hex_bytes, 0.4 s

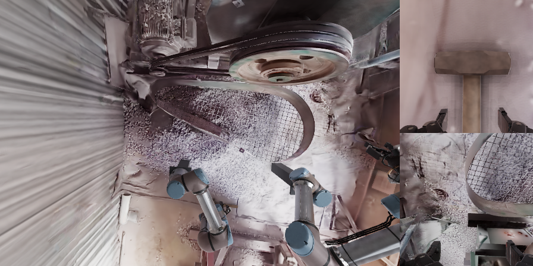R 806 807 -124, 3 89 46, -100 1 4, 87. L 175 1705 -924, 0 100 0, 9 0 100, 69. Camera 1734, -2 100 -9, 100 2 0

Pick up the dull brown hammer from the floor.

8008008008008008000108027FB860800800800AB0
